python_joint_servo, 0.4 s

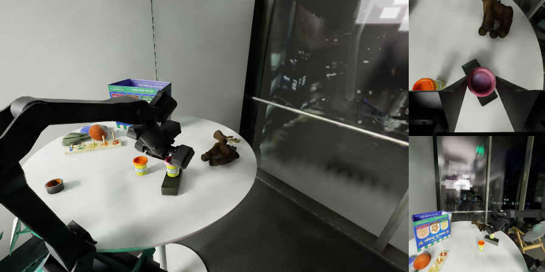R joints -8 77 62 -43 0 0, 337 -48 90, 52 -8 -85, -14 -99 0, 48. Camera -128 -343 452, 83 34 -44, 39 -92 4
arm.servo_j([-0.141, 1.343, 1.084, -0.751, 0.002, 0.001])
arm.gripper.move(0.048)

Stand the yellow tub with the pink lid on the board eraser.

arm.servo_j([-0.141, 1.344, 1.058, -0.724, 0.001, 0.000])
arm.gripper.move(0.043)
